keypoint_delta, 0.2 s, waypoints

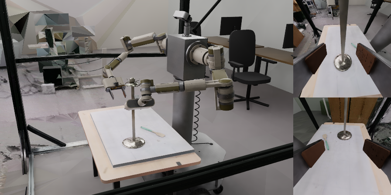R -197 660 1832, 36 51 -78, -91 0 -42, 84. L -68 603 1478, -23 50 83, 97 1 26, 63. Camera 880, 0 34 94, 100 0 0

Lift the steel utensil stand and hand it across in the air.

L496505527488500496512500502
